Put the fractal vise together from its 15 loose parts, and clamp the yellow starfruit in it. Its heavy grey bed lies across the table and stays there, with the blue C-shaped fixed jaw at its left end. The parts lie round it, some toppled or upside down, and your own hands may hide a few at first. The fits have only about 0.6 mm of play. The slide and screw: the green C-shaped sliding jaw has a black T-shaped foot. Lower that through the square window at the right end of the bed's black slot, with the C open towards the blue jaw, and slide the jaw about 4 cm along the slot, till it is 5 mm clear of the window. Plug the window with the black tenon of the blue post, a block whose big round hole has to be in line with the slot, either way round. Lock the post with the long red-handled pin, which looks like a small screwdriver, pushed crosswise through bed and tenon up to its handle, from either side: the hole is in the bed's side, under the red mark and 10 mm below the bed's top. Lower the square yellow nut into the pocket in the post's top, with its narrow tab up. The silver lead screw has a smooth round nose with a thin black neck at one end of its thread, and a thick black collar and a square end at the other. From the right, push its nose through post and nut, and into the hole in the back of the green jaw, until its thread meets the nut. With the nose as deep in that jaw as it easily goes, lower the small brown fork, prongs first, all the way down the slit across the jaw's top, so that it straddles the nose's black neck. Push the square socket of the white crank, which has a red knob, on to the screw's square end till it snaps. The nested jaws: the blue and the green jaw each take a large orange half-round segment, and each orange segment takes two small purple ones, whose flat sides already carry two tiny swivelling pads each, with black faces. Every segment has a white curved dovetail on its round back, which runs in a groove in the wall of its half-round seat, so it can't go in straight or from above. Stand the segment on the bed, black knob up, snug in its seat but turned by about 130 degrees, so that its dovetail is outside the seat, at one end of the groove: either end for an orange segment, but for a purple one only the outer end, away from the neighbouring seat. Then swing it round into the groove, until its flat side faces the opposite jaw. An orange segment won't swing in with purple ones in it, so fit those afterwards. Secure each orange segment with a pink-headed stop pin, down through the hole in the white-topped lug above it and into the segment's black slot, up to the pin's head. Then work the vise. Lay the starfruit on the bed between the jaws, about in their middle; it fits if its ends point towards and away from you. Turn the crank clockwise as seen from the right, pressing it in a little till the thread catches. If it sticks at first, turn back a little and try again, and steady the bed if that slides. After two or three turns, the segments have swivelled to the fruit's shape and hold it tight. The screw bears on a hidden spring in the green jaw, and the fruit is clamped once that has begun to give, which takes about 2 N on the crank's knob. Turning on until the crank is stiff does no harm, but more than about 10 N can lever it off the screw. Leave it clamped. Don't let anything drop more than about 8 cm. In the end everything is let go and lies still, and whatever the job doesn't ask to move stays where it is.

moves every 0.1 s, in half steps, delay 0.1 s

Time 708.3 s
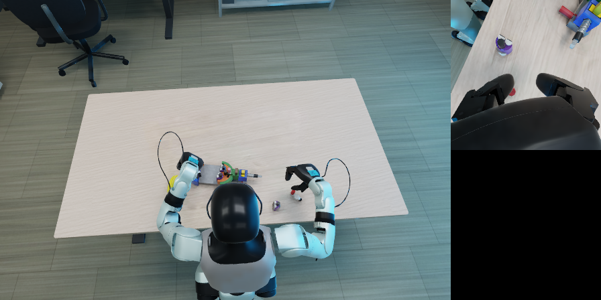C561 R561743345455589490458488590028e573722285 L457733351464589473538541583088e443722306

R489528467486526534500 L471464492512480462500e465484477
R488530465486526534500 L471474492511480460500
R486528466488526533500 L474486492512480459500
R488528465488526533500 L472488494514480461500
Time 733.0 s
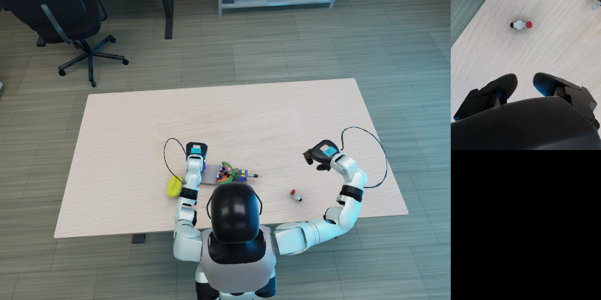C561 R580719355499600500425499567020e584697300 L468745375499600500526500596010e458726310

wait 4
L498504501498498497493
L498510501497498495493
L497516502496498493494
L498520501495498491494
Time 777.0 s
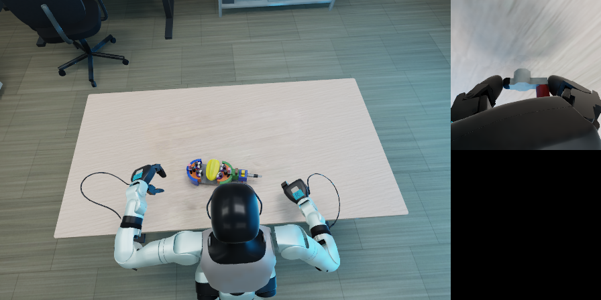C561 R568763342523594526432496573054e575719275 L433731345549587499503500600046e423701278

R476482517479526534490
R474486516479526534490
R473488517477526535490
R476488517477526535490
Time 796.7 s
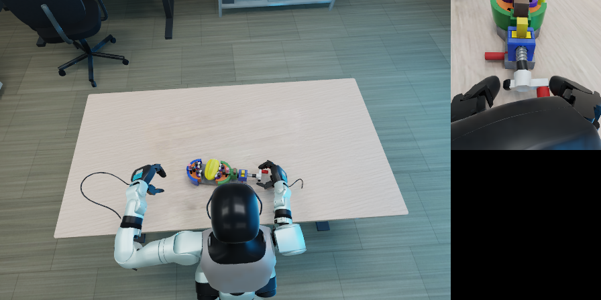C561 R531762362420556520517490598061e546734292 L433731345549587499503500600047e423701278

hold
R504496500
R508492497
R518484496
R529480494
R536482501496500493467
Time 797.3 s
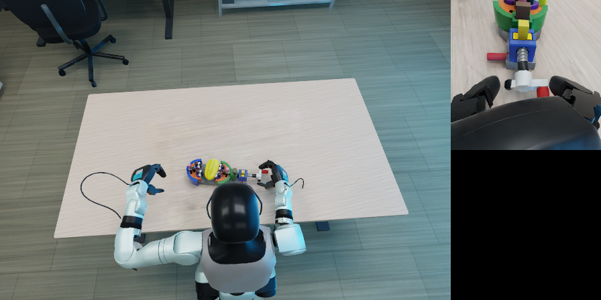C561 R533760361420556519516490598061e546733292 L433731345549587499503500600047e423701278

R535486507492500491467
R526492508493500493475
R520498509492500491489
R516500511492498491500
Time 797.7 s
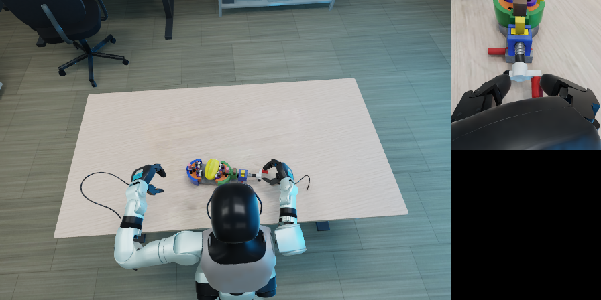C561 R537758362421559516515492599034e549733294 L433731345549587499503500600047e423701278

R517502513490498487500
R515506509488498488500
R513506506490500492500
R514506508492500491500
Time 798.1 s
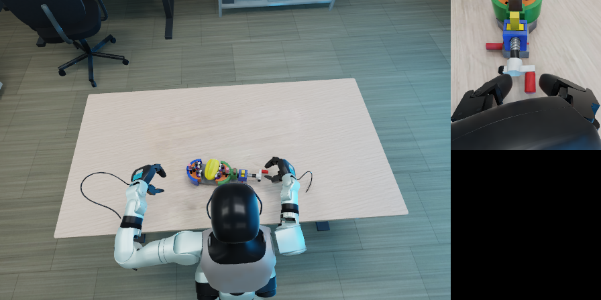C561 R539757364424564512513497599033e551732297 L433731345549587499503500600047e423701278

R514506508492500491500
R511504507493500493500
R507504503497500495500
R506502501
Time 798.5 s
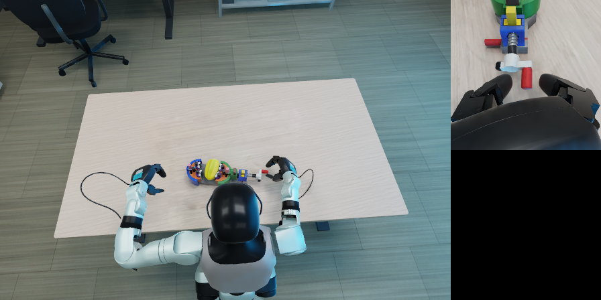C561 R541758365426566509512500599033e552731299 L433731345549587499503500600047e423701278

R506500501
R506500501
R506500501
R504500500
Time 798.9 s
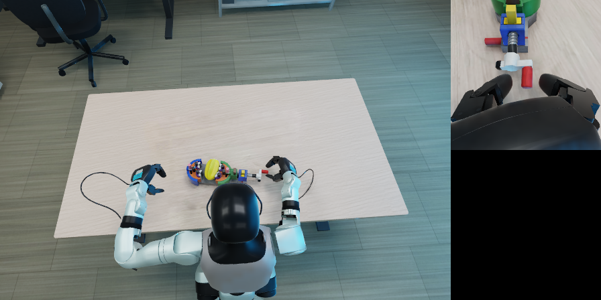C561 R541758365426567509512500599033e552731299 L433731345549587499503500600047e423701278

hold
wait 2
R498502501
R497506502
R492512503
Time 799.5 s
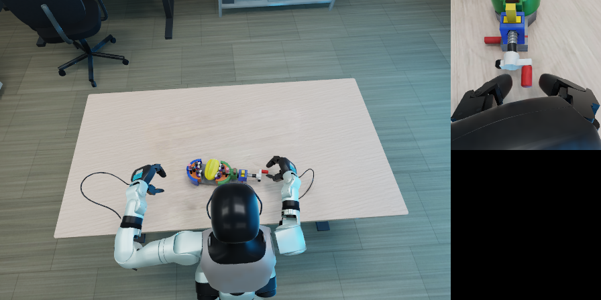C561 R541758366427568509512500599033e552731299 L433731345549587499503500600047e423701278

R487516501
R484516501
R484516501
R485514502498500501500
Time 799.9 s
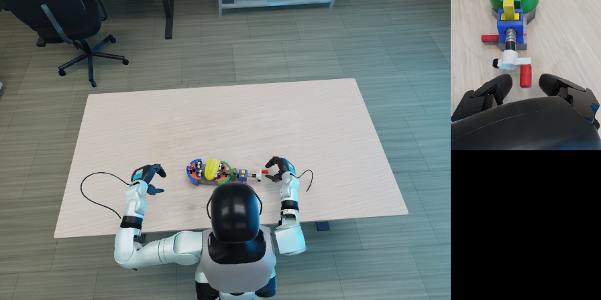C561 R540760366427568510513500599033e551731299 L433731345549587499503500600047e423701278

R485512502
R488508500
R490508499
R490504499500500500468
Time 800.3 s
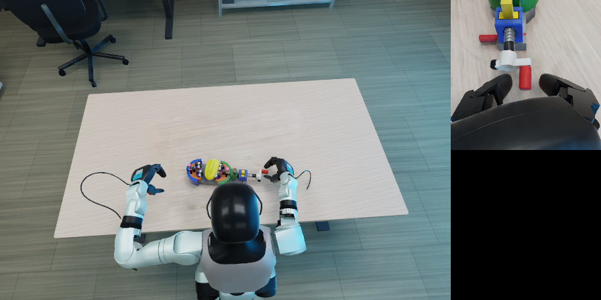C561 R539762366427568510513500599033e550731300 L433731345549587499503500600047e423701278

R490504499500500500468
R493502500500500500478
R494500499498498501490
R494500499499498503490
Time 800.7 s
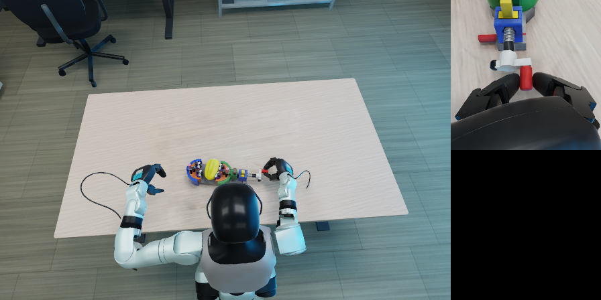C561 R539762366428568510513500599014e550731300 L433731345549587499503500600047e423701278

R494502499499498503490
R494500499
R496500500
hold
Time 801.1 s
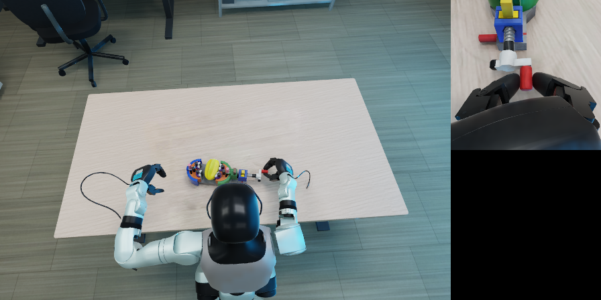C561 R539762366428568510513500599014e550731300 L433731345549587499503500600047e423701278

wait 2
R496506500
R494510501
R494512501
R494514499
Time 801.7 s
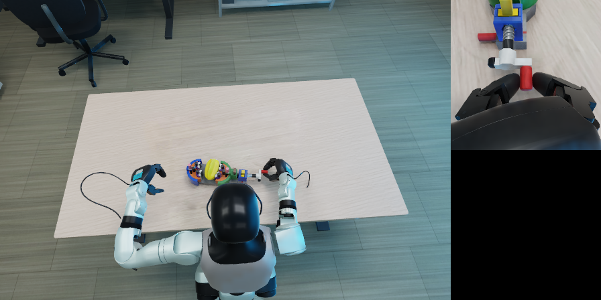C561 R539763366428568509513500599014e550731300 L433731345549587499503500600047e423701278

R493516497
R495514496
R496514493
R495514491
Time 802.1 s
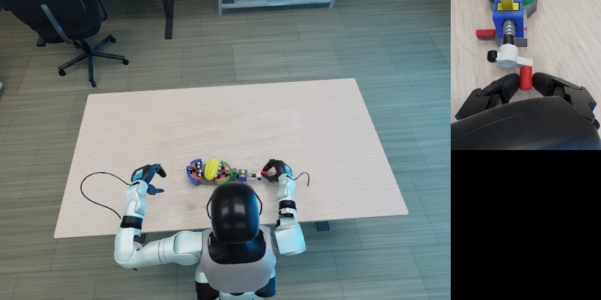C561 R538766366428568509513500599014e550731300 L433731345549587499503500600047e423701278

R495514491
R495514489
R496514486
R497516483
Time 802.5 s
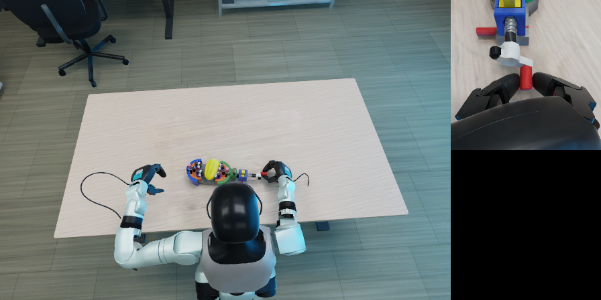C561 R538767365428568510513499599014e550731299 L433731345549587499503500600047e423701278

R497512483
R497510483
R497508483
R497506483
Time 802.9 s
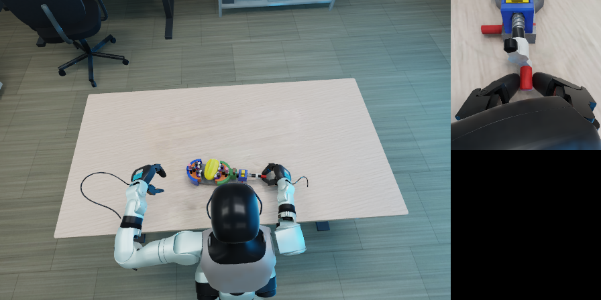C561 R537769363427568510513499599014e549732297 L433731345549587499503500600047e423701278

R497506480
R497506480
R497504480
R497502480
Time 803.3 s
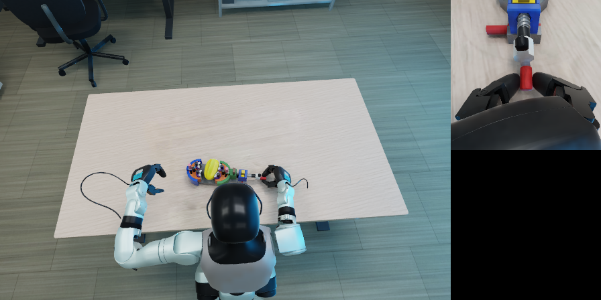C561 R537769360427567511514499599014e549733294 L433731345549587499503500600047e423701278

R497500480
R498498482
R498494485
R499494487
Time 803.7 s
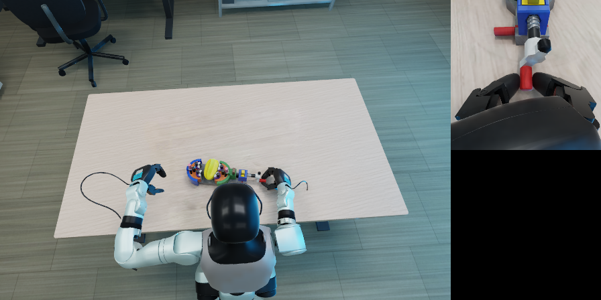C561 R536768357426567510513500599014e549733292 L433731345549587499503500600047e423701278

R500492488
R500490488
R498490489
R499488491
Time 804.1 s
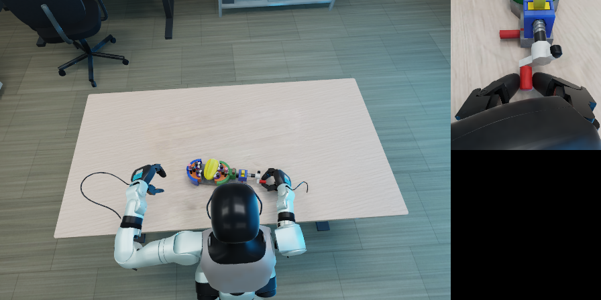C561 R536766356426567510513500599014e548734289 L433731345549587499503500600047e423701278

R499486491
R500488493
R500486496
R500486496
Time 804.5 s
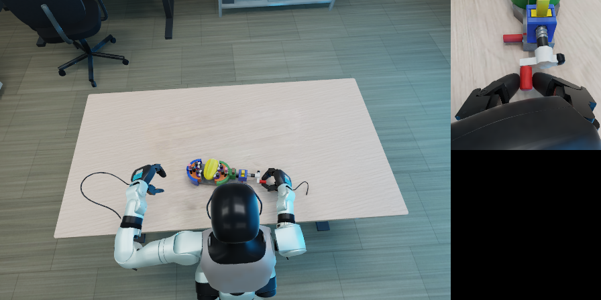C561 R536764355426567510513500599014e548734288 L433731345549587499503500600047e423701278

R500486496
R501486497
R500488500
R500490500
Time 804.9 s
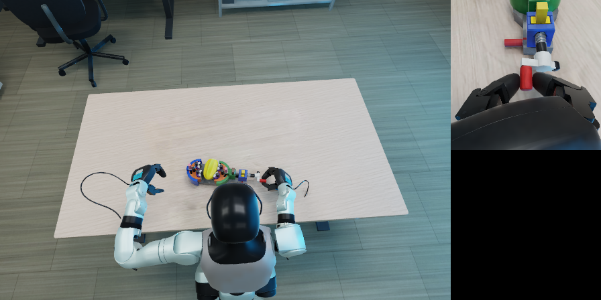C561 R536761355426567510513500599014e548734288 L433731345549587499503500600047e423701278

R501490502
R501488506
R501488506
R502492503
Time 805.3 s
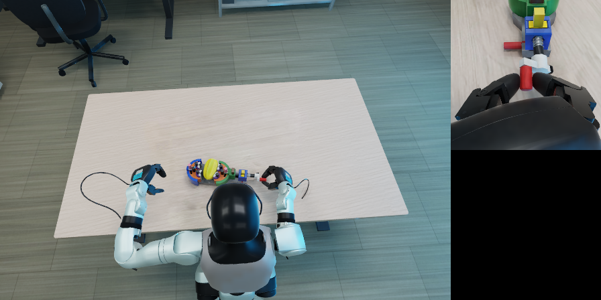C561 R536759356426567510514500599014e548734288 L433731345549587499503500600047e423701278

hold
hold
hold
hold
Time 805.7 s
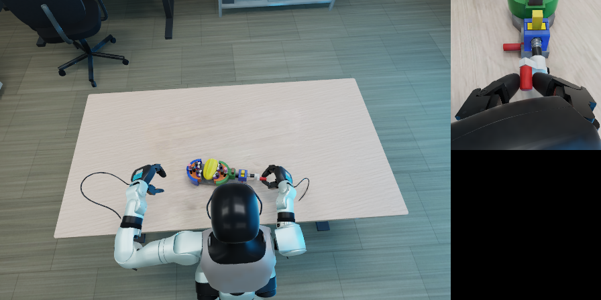C561 R536758356426567510513500599014e548734289 L433731345549587499503500600047e423701278

R502496503
R501494509
R502492511
R501494513
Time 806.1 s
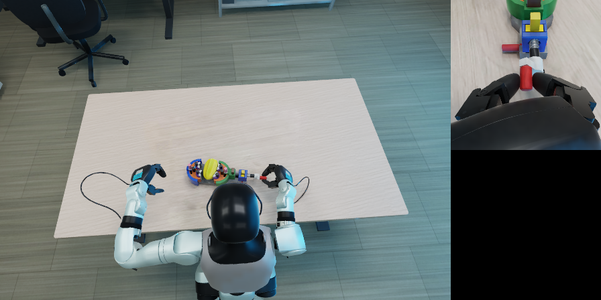C561 R536757357427567510513500599014e548734290 L433731345549587499503500600047e423701278

R501498513
R503500512
R503502512
R504502514
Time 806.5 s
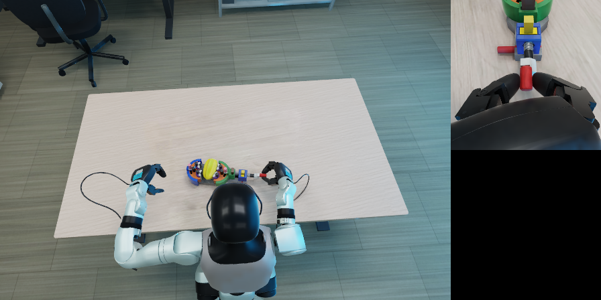C561 R536756359427568510513500599014e548733292 L433731345549587499503500600047e423701278

R503502512
R501504513
R502506515
R501506513
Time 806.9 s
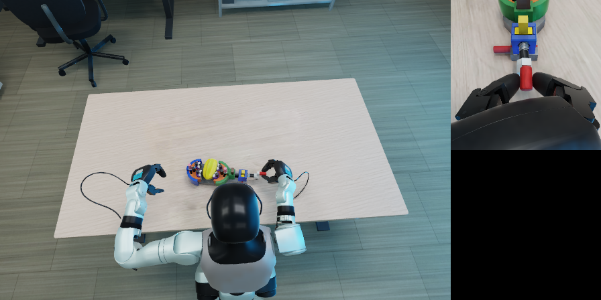C561 R536757362427568509512500599014e548733295 L433731345549587499503500600047e423701278

R500508512
R500510512
R500512512
R501514509
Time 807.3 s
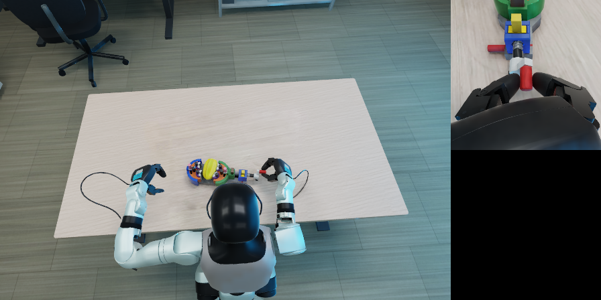C561 R536758364428569509512500599014e548732297 L433731345549587499503500600047e423701278

R501516509
R503514508
R501516506
R500518504
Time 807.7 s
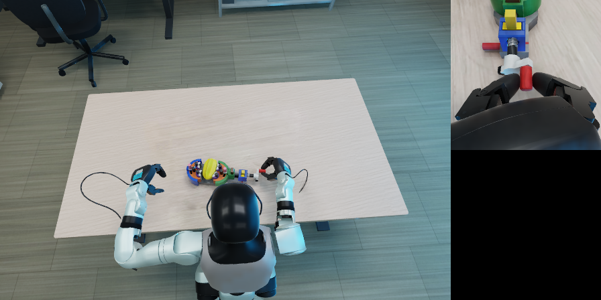C561 R536760366428569509512499599014e549731299 L433731345549587499503500600047e423701278

R500518504
R501518502
R501518502
R501516502
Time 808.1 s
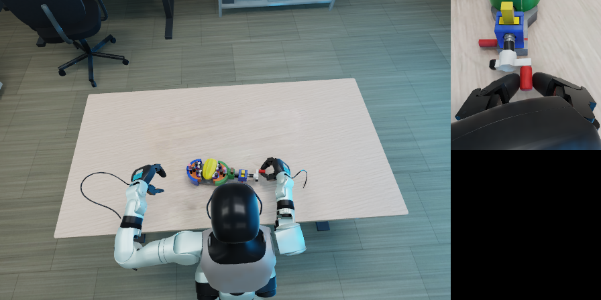C561 R536762366428569509512500599014e549731300 L433731345549587499503500600047e423701278

R500516500
R501516497
R501514497
R500514496
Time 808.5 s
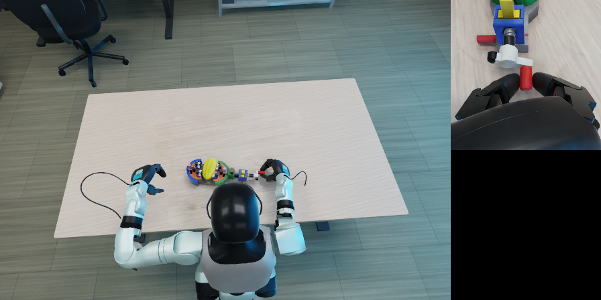C561 R535765366428569508512500599014e549731300 L433731345549587499503500600047e423701278

R500514493
R499514491
R500512493
R500508496
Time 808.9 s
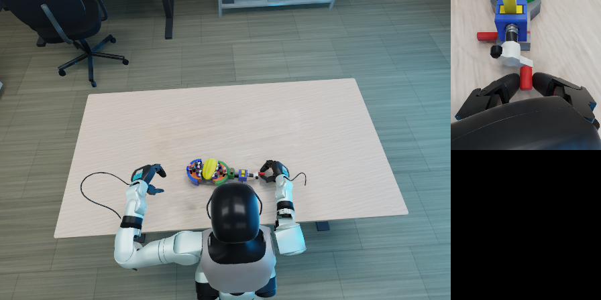C561 R535767365428569509511499599014e549731300 L433731345549587499503500600047e423701278

R501506497
R501506497
R501506497
R501506497
R501504497
R501504497
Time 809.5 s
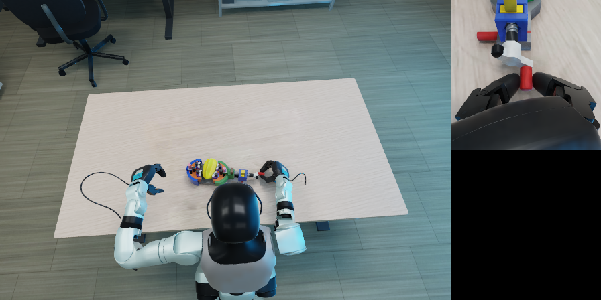C561 R535767365427568509512499599014e549731299 L433731345549587499503500600047e423701278

R501504497
R500508493
R500510488
R498512485
R499512484
